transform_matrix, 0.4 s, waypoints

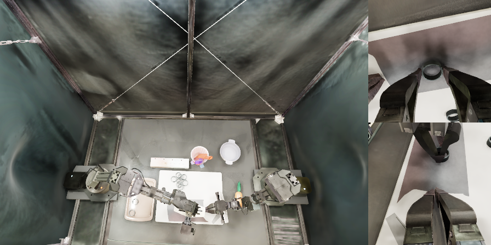R -131 -103 17, -13 86 -48, 99 15 0, 0. L -129 -15 21, 1 2 -100, 15 99 2, 31. Camera -219 15 1234, 45 1 -89, 2 -100 0
right matrix: -0.070 0.989 -0.133 -0.131 0.480 0.150 0.864 -0.103 0.875 -0.004 -0.485 0.017; gripper: 0.000
left matrix: -0.989 0.149 0.012 -0.129 0.149 0.989 0.018 -0.015 -0.009 0.019 -1.000 0.021; gripper: 0.031

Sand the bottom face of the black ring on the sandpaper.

right matrix: -0.082 0.987 -0.135 -0.132 0.498 0.158 0.852 -0.104 0.863 0.002 -0.505 0.011
left matrix: -0.991 0.136 0.006 -0.130 0.136 0.991 0.011 -0.057 -0.005 0.012 -1.000 0.023; gripper: 0.014
